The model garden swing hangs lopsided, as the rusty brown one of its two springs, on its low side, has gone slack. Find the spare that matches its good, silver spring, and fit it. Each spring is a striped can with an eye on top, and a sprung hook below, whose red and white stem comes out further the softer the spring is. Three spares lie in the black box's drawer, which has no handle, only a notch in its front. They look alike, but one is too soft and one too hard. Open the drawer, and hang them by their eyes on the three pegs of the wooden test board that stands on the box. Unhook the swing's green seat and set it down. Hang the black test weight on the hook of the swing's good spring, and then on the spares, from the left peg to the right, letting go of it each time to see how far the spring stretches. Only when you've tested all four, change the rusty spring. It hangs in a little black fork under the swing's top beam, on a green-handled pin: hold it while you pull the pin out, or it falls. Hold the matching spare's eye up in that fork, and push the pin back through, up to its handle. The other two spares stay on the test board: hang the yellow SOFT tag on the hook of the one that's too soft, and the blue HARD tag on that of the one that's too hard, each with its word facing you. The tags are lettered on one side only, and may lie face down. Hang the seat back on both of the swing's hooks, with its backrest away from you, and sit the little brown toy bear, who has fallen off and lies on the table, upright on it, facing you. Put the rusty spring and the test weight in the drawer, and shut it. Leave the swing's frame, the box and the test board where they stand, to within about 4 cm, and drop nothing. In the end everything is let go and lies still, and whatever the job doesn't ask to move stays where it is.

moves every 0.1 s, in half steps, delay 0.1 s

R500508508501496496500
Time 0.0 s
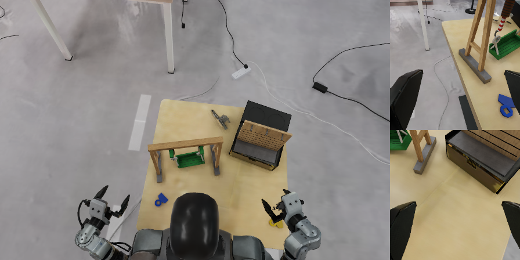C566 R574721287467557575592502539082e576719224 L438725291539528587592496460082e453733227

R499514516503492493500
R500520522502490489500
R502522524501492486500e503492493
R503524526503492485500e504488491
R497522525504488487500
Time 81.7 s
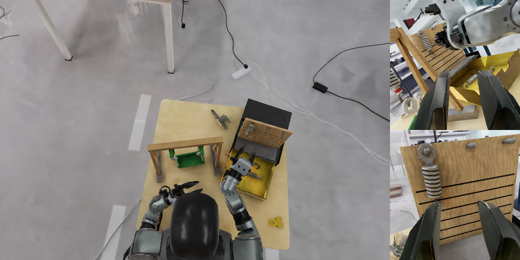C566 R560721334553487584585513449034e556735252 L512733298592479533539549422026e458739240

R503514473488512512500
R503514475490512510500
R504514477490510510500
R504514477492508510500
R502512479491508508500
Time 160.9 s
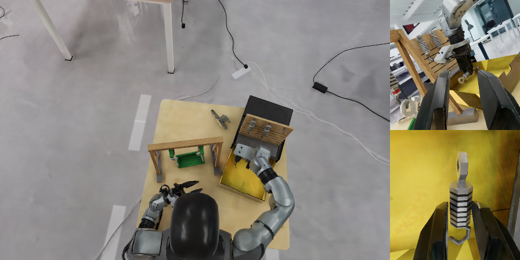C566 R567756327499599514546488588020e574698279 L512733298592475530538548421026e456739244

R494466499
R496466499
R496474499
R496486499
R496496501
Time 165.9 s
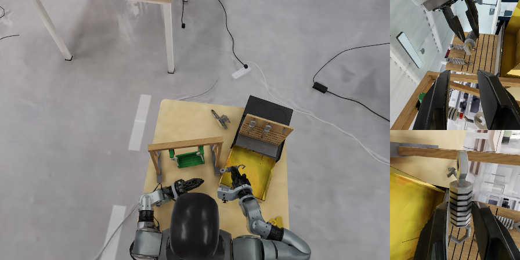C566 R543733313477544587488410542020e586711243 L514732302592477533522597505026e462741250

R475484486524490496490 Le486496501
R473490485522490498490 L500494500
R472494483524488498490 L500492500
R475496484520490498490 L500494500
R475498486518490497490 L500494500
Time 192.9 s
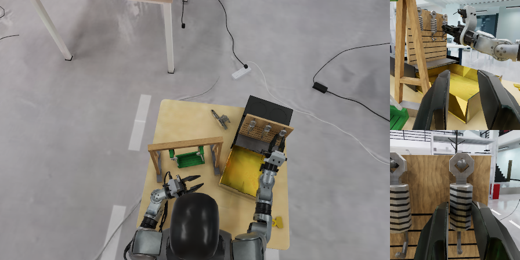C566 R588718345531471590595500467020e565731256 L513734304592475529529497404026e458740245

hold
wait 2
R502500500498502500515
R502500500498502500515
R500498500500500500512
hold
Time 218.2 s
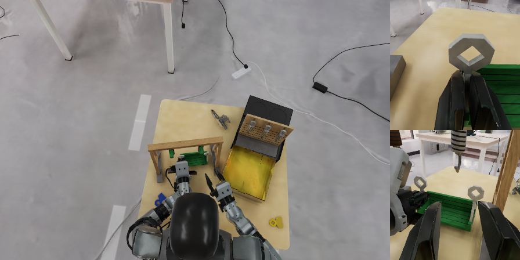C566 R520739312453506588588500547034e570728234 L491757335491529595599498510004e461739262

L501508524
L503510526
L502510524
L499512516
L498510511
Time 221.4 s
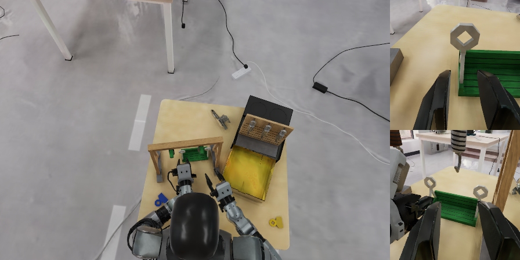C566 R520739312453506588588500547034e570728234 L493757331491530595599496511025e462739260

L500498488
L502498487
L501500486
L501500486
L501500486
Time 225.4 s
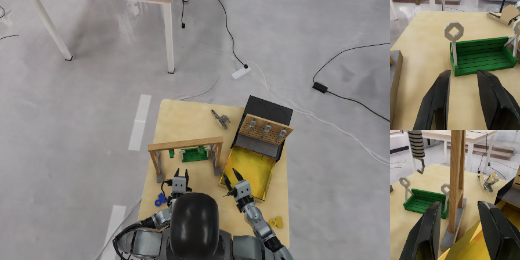C566 R538733312459511590591500541034e579718229 L493751318513526596599497487025e448735252

R528484499502504500500 L506494487499510496500
R530484498 L505494485499510496521
R534486496500506500500 L503494485500512498521
R535486493 L503494481500512498511
R535486493502504500500 L505494481499512496500
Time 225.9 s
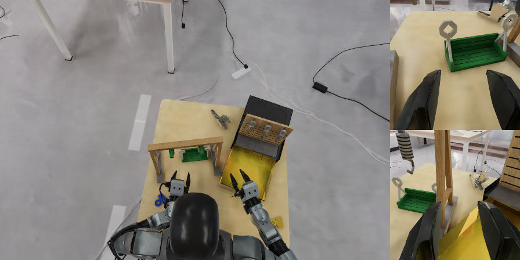C566 R544731310461512591592501539034e581713226 L494751315521527594598497479045e445733250

R535484493502504498500 L505494481499512496500
R540488495502506498500 L505492483502512498500
R538488495 L505492483502512498500
R534488498502504500500 L503492485502510498500
R534490496500504498500 L503494483500512498500
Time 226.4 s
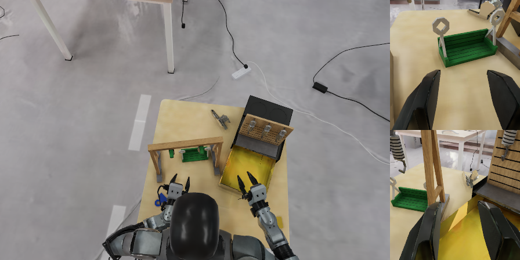C566 R551729308463512592593501537034e581709222 L494750311529527592596496471046e441730249

R535490493500506498500 L503494481500512498500
R539490491500506498500 L502494479500512498500
R539490491502506498500 L504494477500512498500
R539490491 L504494477502512498500
R539490491502506498500 L504494477502512498500
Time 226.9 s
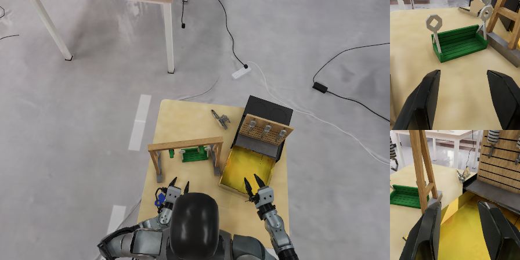C566 R557728305465514593594501535034e581705219 L494750307537527589593496463046e438727247

R541490490500506498500 L504494479500512500500
R535490493 L503494483500512500500
R535492491 L503496481500512498500
R537494489502506498500 L502496477500512498500
R540496486500506498500 L502496477500512500500
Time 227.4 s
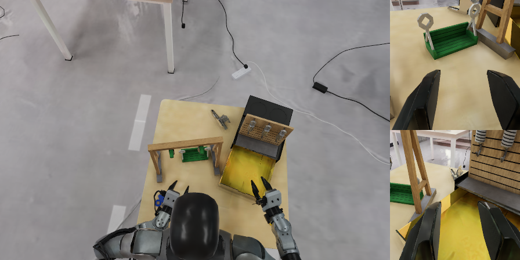C566 R563727303467515593594501533034e580702216 L494750303544527585589497455046e435723246

R540494484500506498500 L504496477500512500500
R540494484500506498500 L504496477500512498500
R540494484502508498500 L503496475500512498500
R540494484502506498500 L501496475500512500500
R536494487502506498500 L502496479500510500500
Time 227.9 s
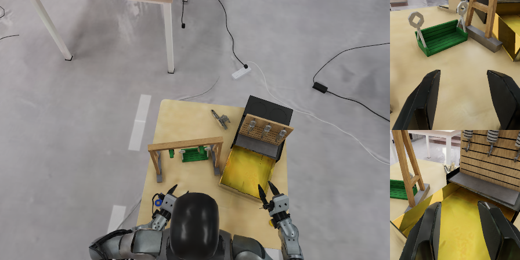C566 R569727299469516594595501531034e579700213 L494749298551527581585497447046e432719245

R536496485500506498500 L502496479498512500500
R535498483500506498500 L503498475498514500500
R537500481500506498500 L503498471498514500500
R539498478500506498500 L503498471498514498500
R541498478499508496500 L501498471498516500500
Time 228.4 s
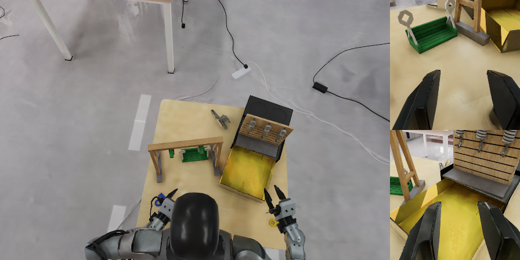C566 R574727295471517594596501529034e578699211 L494749294558528576580498440046e430716244

R541498478499508496500 L501500471498516500500
R530498486502506498500 L500502480498510500500
R526498487 L502508477498514500500
R526498487500506498500 L501512471496518503500
R528498487500506498500 L500514467497522505500
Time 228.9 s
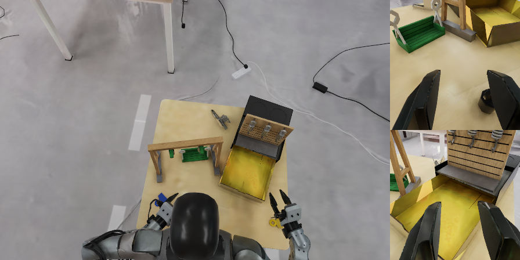C566 R578728291473517595596501527034e576698210 L495749289566528569573498431046e429712244

R528498487500506498500 L500512469496520503500
R523498492 L499516476496520503500
R517496495 L500520480496518503500
R516496497 L499522482497518505500
R516496497 L499520484496516503500
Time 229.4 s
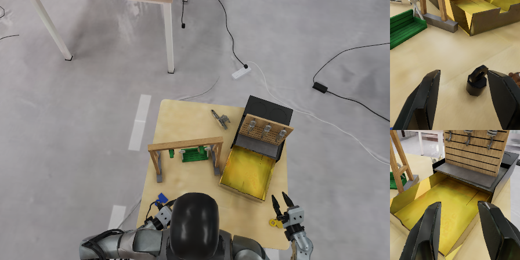C566 R580728290474517595596501527034e576698209 L496752284576531558561499421046e428710245

R514496497 L499518486494514503500
R514496497 L498516488494510503500
R514496497 L496516491496508503500
R514496497 L495516493496508503500
R514496497 L497516494496508503500
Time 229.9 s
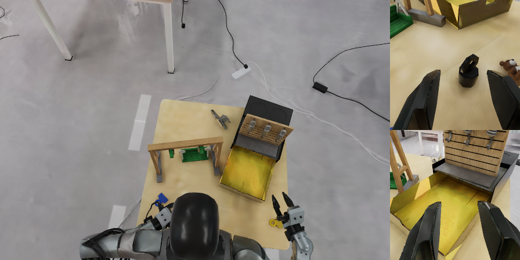C566 R580728290474518595596501526034e576698209 L496755281581532549552499415046e428710246

R514496497 L499514494496506501500
R512498498 L499512494496504501500
R510498498 L497512496496504501500
R508498499 L497512496496504501500
R508498499 L497512496496504501500
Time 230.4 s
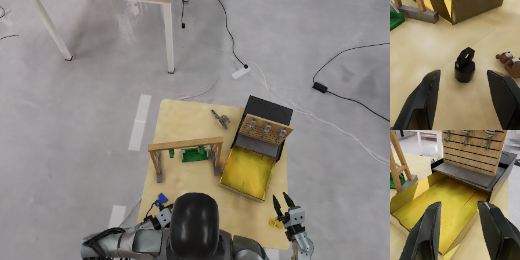C566 R581728290474518595597501526034e576698209 L496757280583533544547499412046e429711247

R508498499 L497512496496504501500
R508498499 L497510496496504501500
R508498499 L497510496496504501500
R508498499 L497510496496504501500
R508498499 L498512498
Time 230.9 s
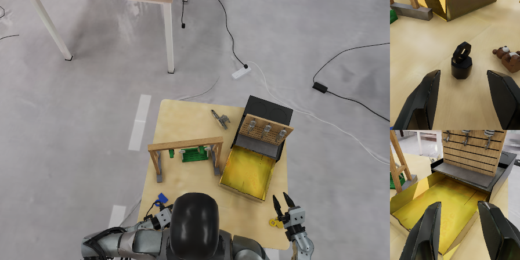C566 R581728290475517595597501526034e576698209 L497759279585534540543499410046e429712247

R506498499 L498512498496502501500
R506498499 L498510498496502501500
R506498499 L496506499
R506498499 L496504499
R506498499 L496504501
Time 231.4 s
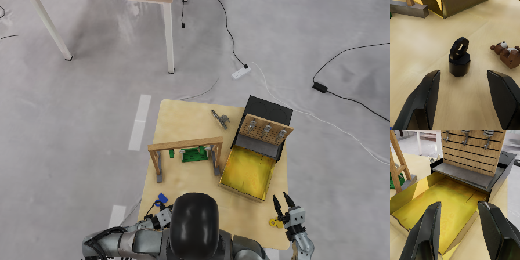C566 R581728289475518595597501525034e576698209 L497760279586534537540499408046e429713247

R506498499 L496504501
R506498499 L496504501
R506498499
R504498499
R504500499
hold
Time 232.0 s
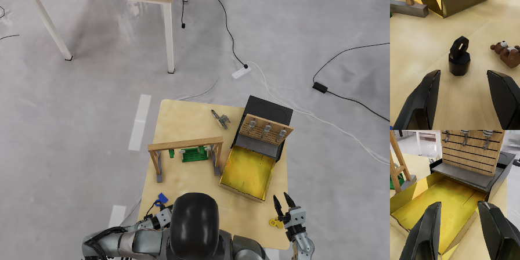C566 R582728289475517595597501525034e576698209 L497760279586534537540499408046e429713247

hold
hold
hold
L505504503
L509506504
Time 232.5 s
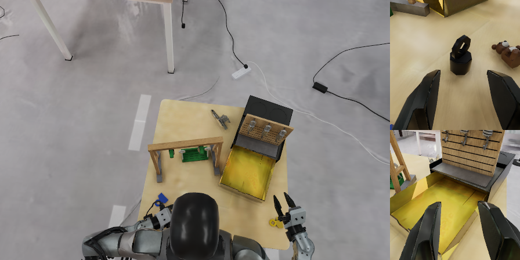C566 R582728289475518595597500525034e576698209 L497760279586535538541498409046e429713247

L516512509502498500500
L521518512
L518518511502498502500
L518518511503498504500
L520518510
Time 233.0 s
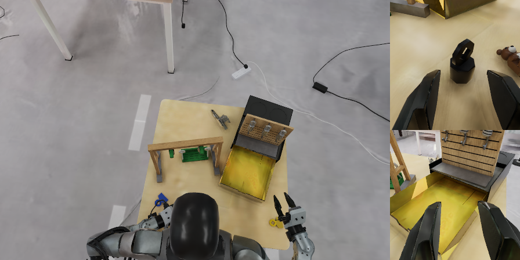C566 R582728289475518595597500525034e576698209 L501763281586533540543497410046e431718247

L518514509
L513512506
L513508506
L513506506
L509506504
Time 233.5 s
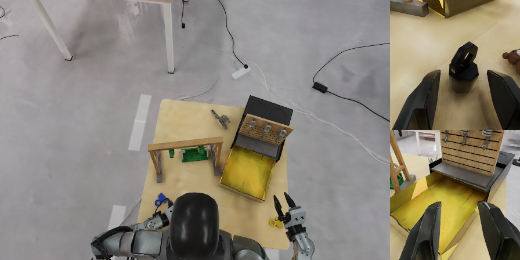C566 R582728289475518595597500525034e576698209 L504765283585533540543498410046e434721248

L507504503
L505504503
L502502502
hold
L502500500502500500460
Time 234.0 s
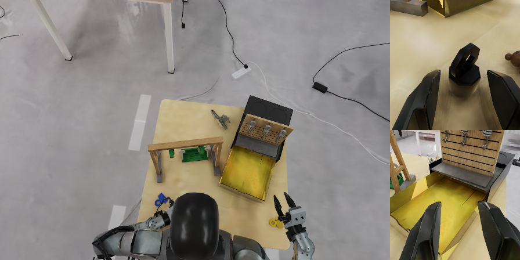C566 R582728289475518595597500525034e576698209 L505766284585534540543498410046e434722248

L502500500502500500460
L502498500502500500469
L502498500502500502474
L502498500502500502474
L502498500502502500474
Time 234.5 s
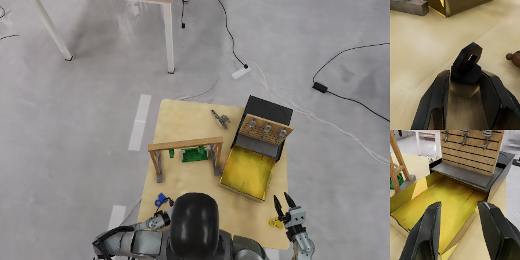C566 R582728289475518595597500525034e576698209 L505766284585534541544498410028e434722248

L502494500
L502490500
L502478500
L502466502
L504466501
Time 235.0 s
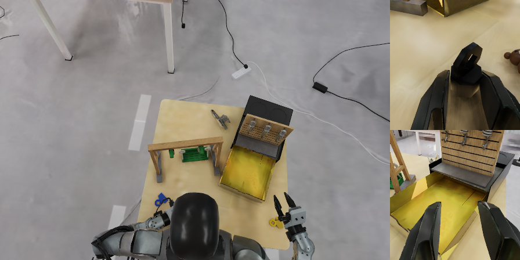C566 R582728289475518595597500525034e576698209 L505765283585535540543499410028e434721249

L505466503
L505464505
L505462505
L505466505
L505470503
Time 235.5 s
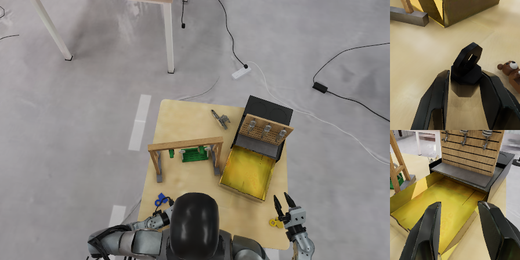C566 R582728289475518595597500525034e576698209 L505759283585535539542499409028e431718249

L505478503
L505484503
L503490504
L503490506
L503490506
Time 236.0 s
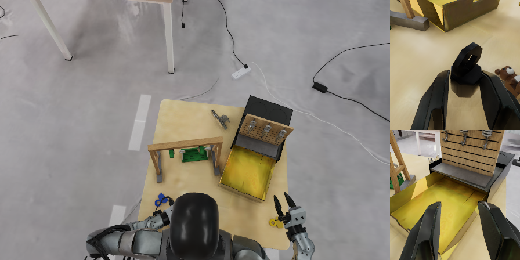C566 R582728289475518595597500525034e576698209 L505757283585534540543499410028e431716249

L503490504
L503490504
L503490504
L503490504
L503490504
L503490504
L503490504
L502494502
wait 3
L502498510502496500490e502504502
L505498536504488501490e507512507
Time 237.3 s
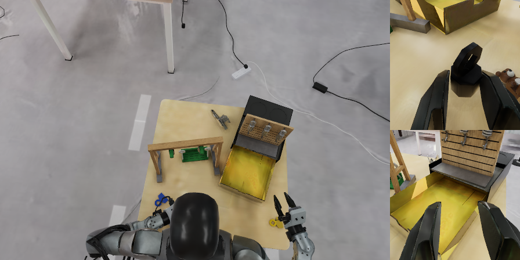C566 R582728289475518595597500525034e576698209 L505756284585534540543499410028e431717250

L507498570505480503490e515524513
L506496599505470505490e522536520
L506490617503462506490e530542527
L507482625503460504490e537544536
L509474622498460502490e545544542
